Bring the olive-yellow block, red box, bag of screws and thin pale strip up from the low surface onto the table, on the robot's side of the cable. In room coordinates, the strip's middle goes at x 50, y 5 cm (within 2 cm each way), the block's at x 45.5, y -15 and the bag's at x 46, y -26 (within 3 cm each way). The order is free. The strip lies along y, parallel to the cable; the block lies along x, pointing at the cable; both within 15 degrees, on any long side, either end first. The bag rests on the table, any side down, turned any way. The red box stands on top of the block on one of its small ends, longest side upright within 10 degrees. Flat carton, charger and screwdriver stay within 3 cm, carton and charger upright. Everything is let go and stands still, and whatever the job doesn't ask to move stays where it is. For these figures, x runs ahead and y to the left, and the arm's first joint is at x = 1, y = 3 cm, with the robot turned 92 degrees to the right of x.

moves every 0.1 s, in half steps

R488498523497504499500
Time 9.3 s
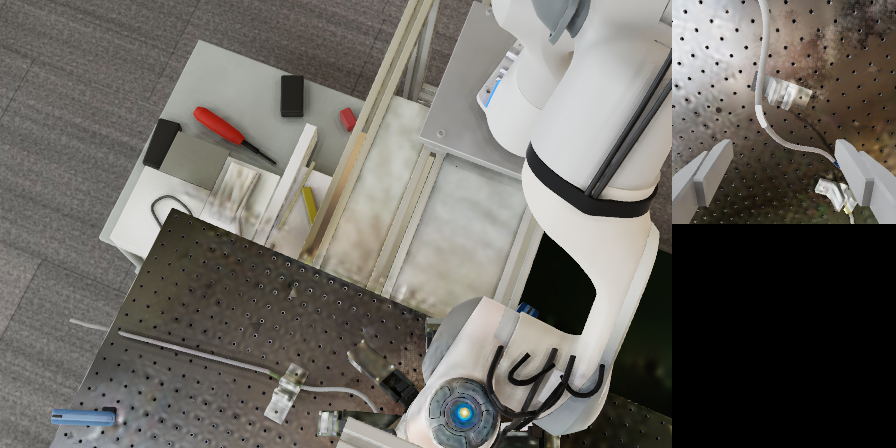C574 R529788257502600495423498436080e570654346

R478494544493508499500
R458488588486516497500
R444478627479524496500
R434466659474528496500
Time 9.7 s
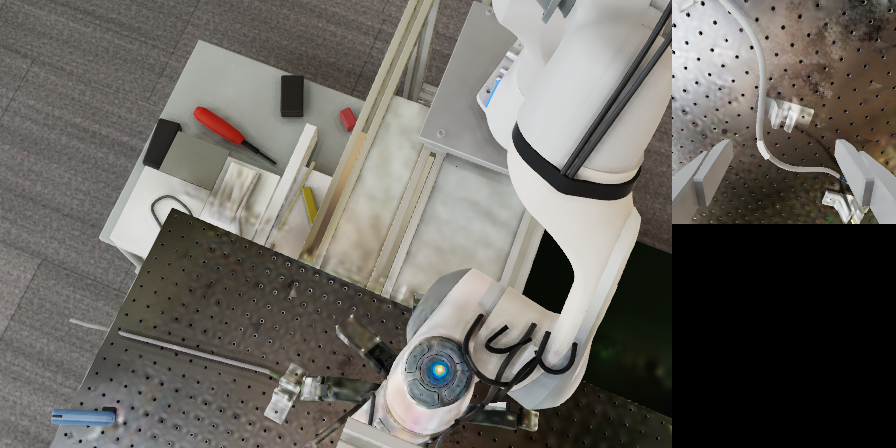C574 R524789264502600491419496441080e569653350

R435456677473530499500
R439454681476532500500
R446456676477532501500
R448462671479534502500
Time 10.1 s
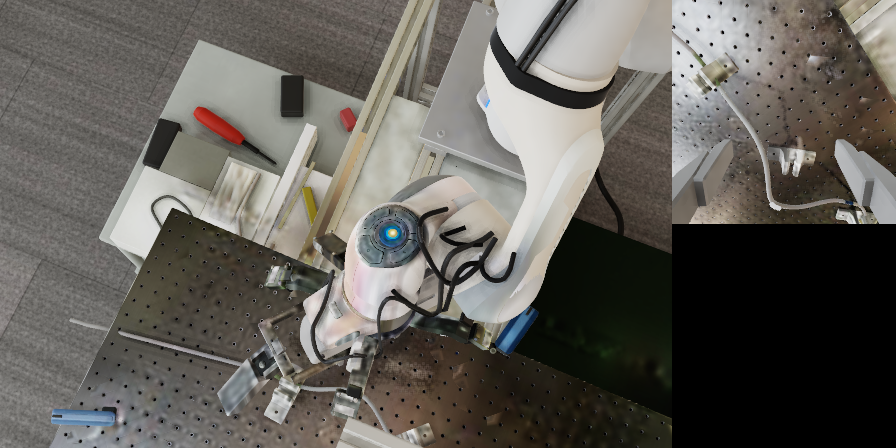C574 R510786292498598480410490458080e570646368

R449468668480534504500
R446478667486536504500
R445488665491538504500
R443500660494538502500
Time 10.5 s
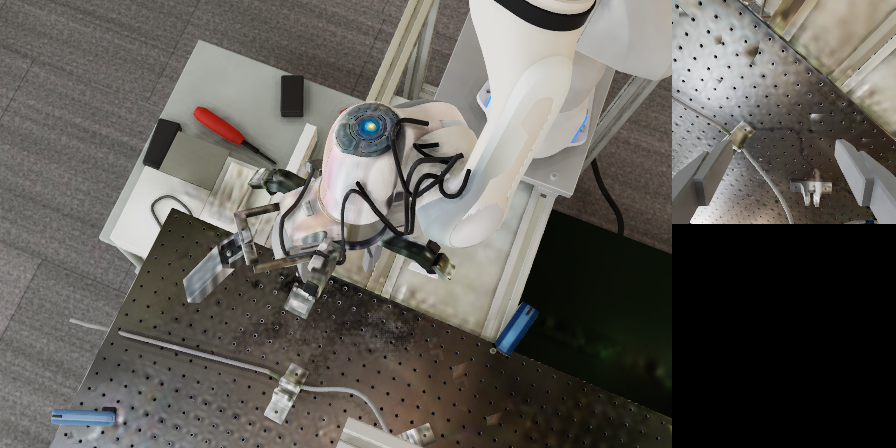C574 R500785318492597476404486477080e571644381

R441510654498538501500
R438528649504538498500
R433542647507538497500
R427566638510536493500
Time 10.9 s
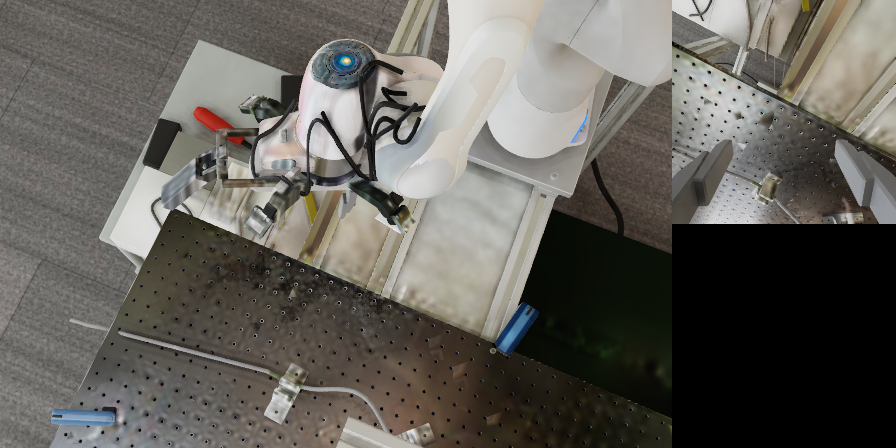C574 R491789341489597479401488497080e569645383

R422590632513534490500
R414614618514530487500
R407632606513528485500
R405650592511524484500
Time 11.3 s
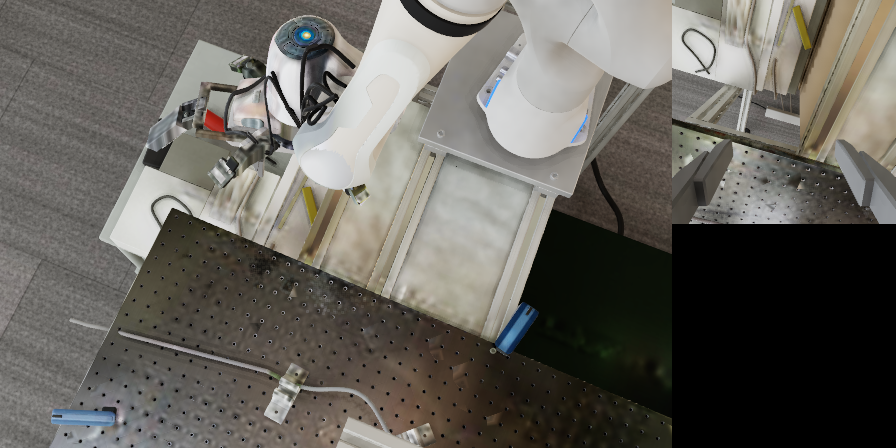C574 R481802359491598484401493513080e555650371

R408662579508520483500
R414672568502518484500
R417676560497516488500
R419676555492516492500
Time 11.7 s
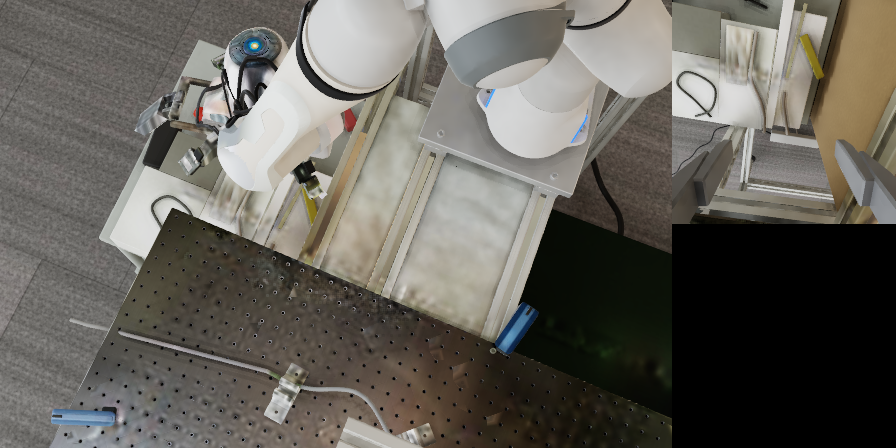C574 R471826371497599488403500522080e531667359

R420674552488516497500
R423672549485516500500
R424672546484516503500
R425674543483516505500
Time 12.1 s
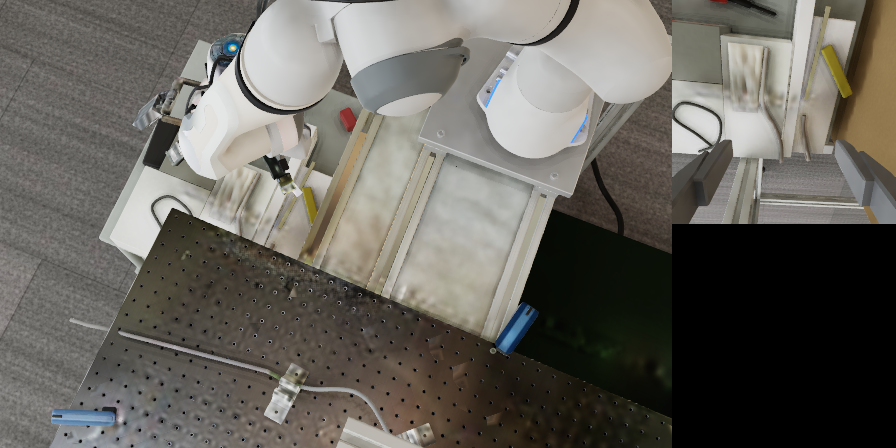C574 R462850380497599483404502530080e513689363

R427674543482516508500
R433670536484514509500
R438664533485514511500
R449640522489510509500
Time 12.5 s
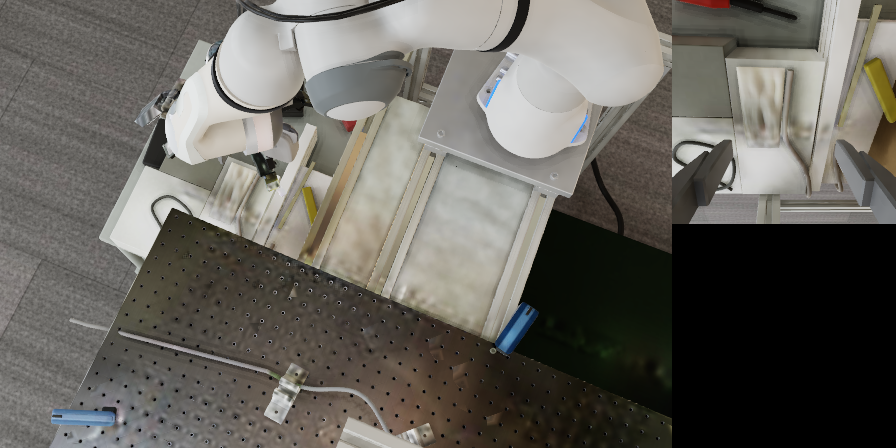C574 R456874387494597478407502536080e503711371

R456618510491508508500
R464588503492506508500
R469566494494504507500
R474538491494504507500
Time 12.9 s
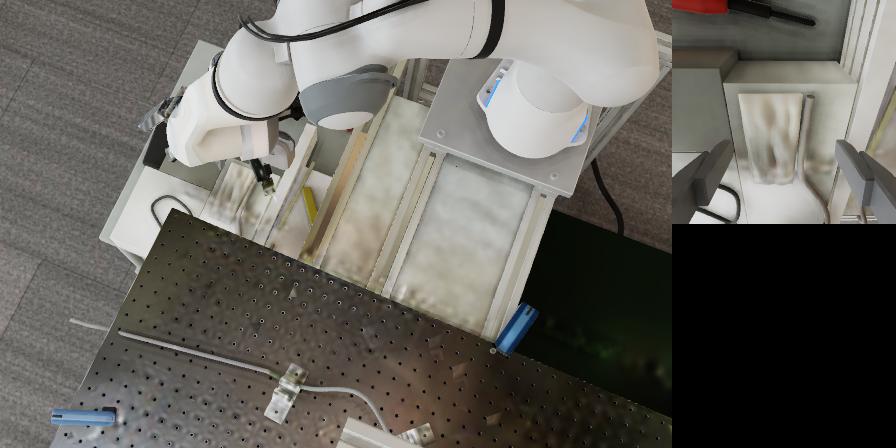C574 R453887389492597477407502537080e501725375

R479518492493502505500
R482504495495504504500
R486498497495504504500
R488498497495504504500
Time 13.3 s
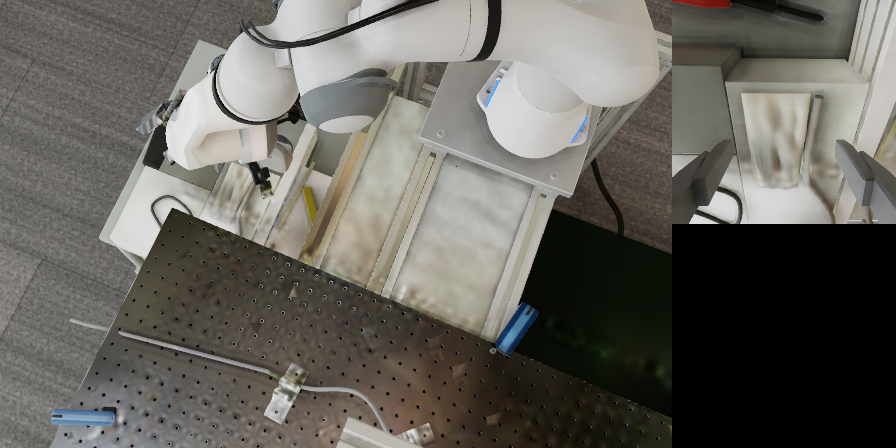C574 R452890389491597476407501537080e501727375

R490498498494504502500
R495500498
R497500497
hold
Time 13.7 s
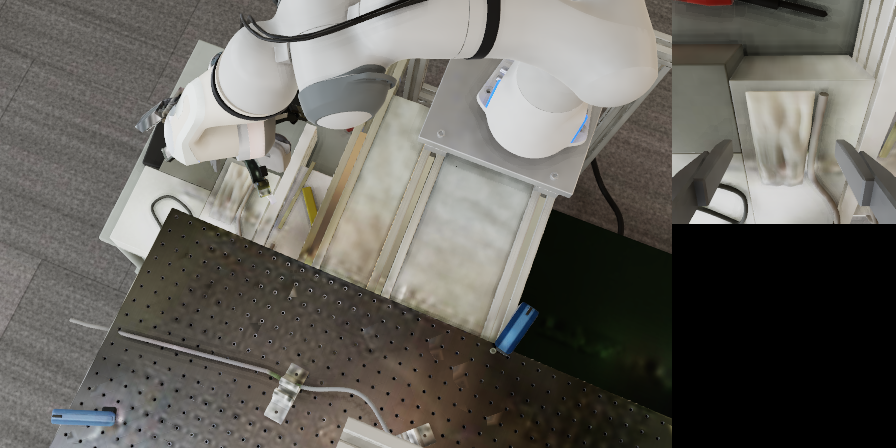C574 R451889389490596475408501539080e500727376

hold
hold
hold
hold
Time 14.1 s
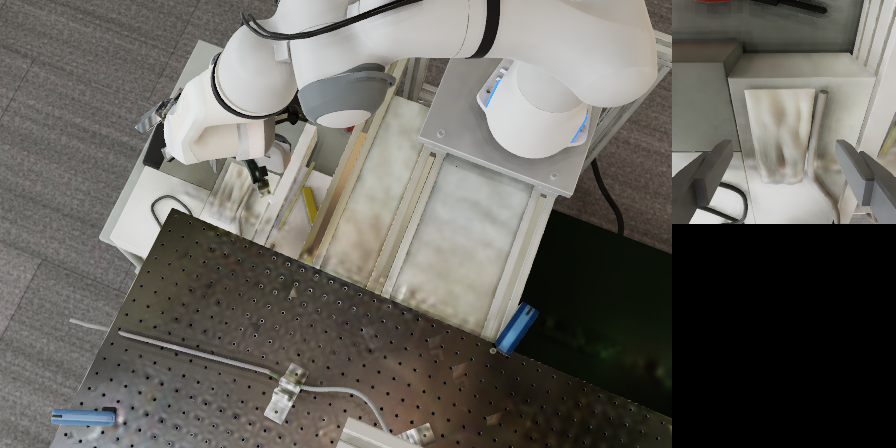C574 R451889388490596474408501539080e500728376

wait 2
R498512501
R496522502
R496530500
R496528502
R497528503
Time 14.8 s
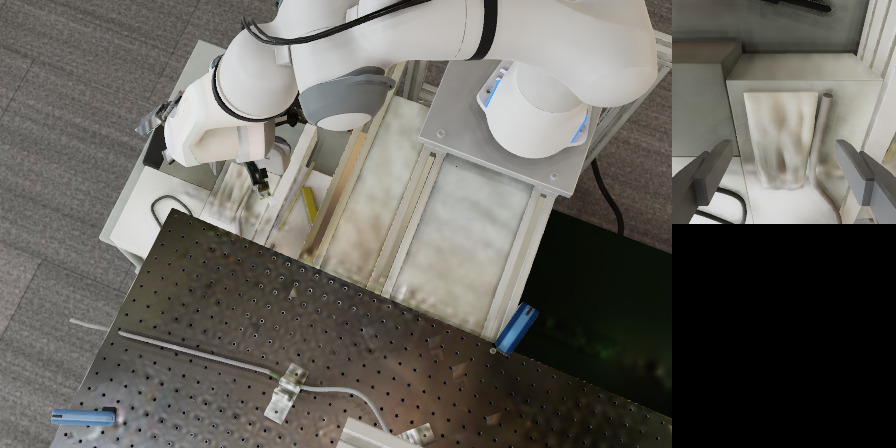C574 R450892388490596474408501538080e501730376

R497526503
R497522503
R497522503
R497524503
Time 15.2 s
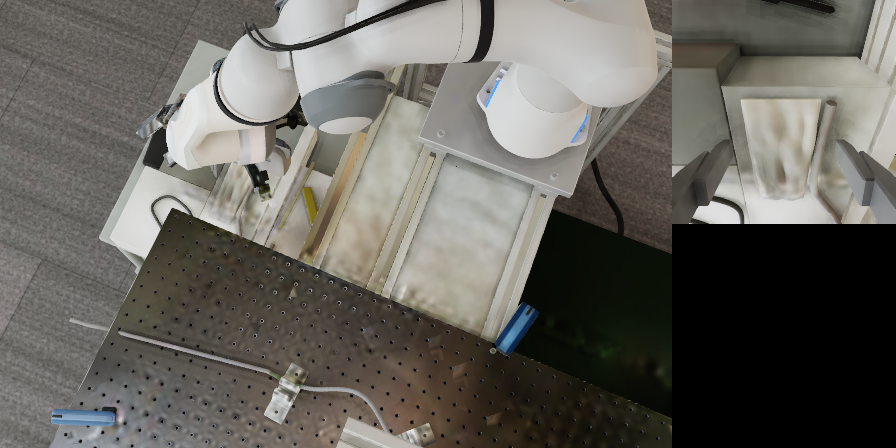C574 R450895388490596474407500538080e501733376

R497522503
R497518503
R498514505
R498508505
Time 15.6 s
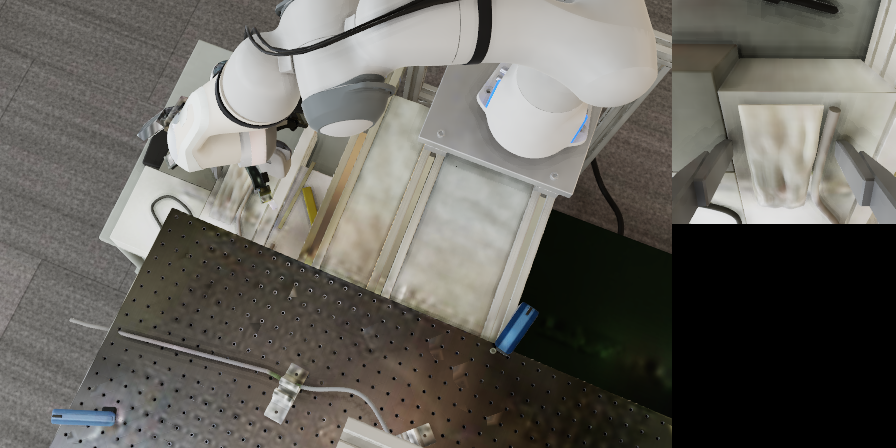C574 R450897388490596474407500538080e501735377

R498506505
R498506505
R500506504
R500506504
R500506504
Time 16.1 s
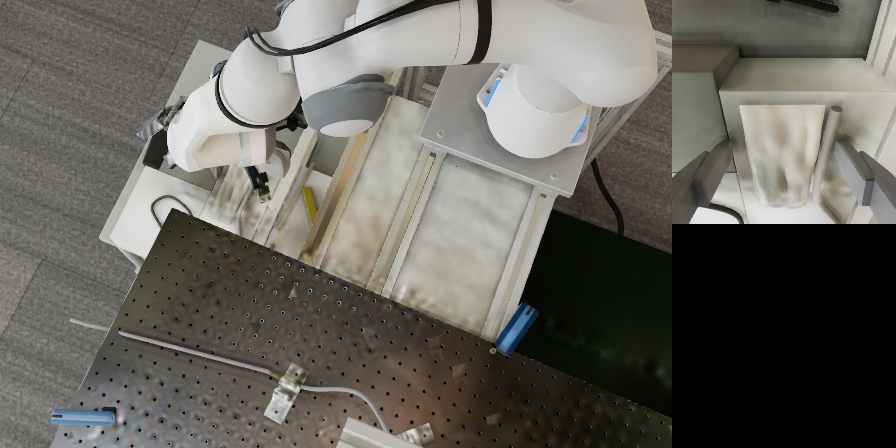C574 R450897388489596474408500538080e501735377

R502506504
R502504504
R502504504
R502504504
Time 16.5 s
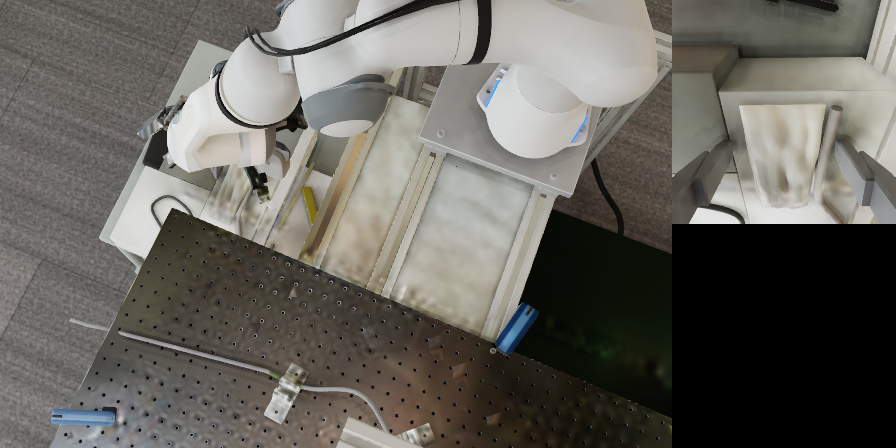C574 R450897388489596474408501539080e501735377

R502504504
R501502502
R500498500
R500498500500500500460
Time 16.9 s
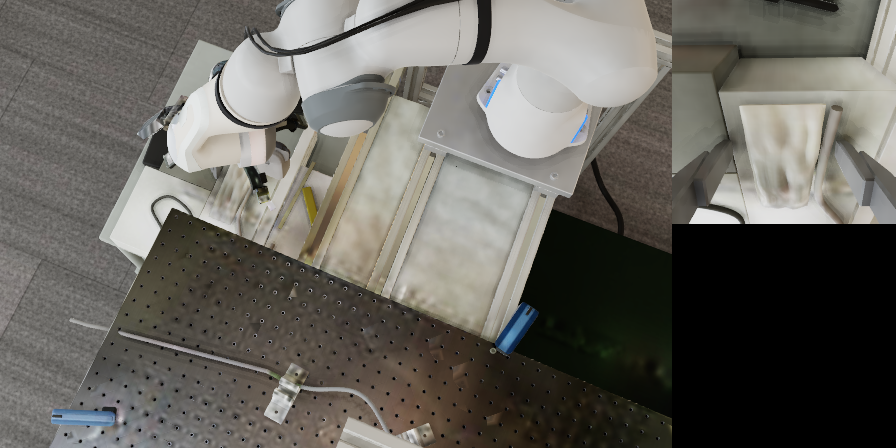C574 R449897388489596474408501539074e501735377

R500498500500500500460
R506500498500500500460
R507500497500500500460
R507500497500500500460
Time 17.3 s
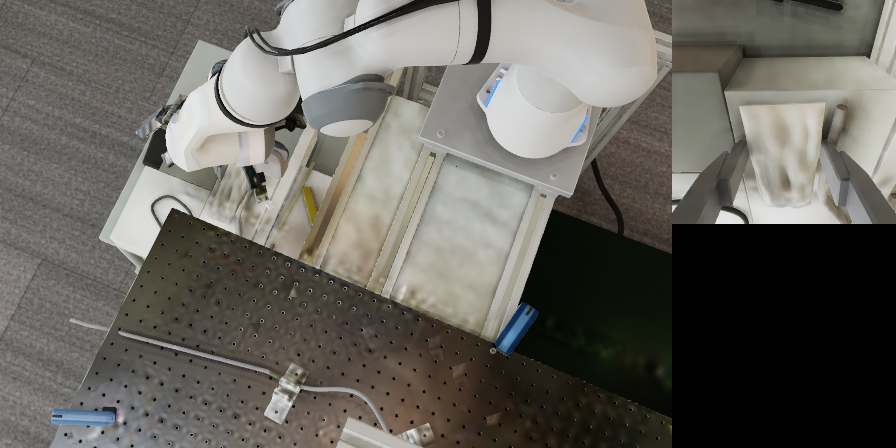C574 R449897388489596474408500540055e501735377

R507500497500500500460
R511478495
R515458494501502497490
R530412483502506495490
R545366474503512492490
R559322459504516489490
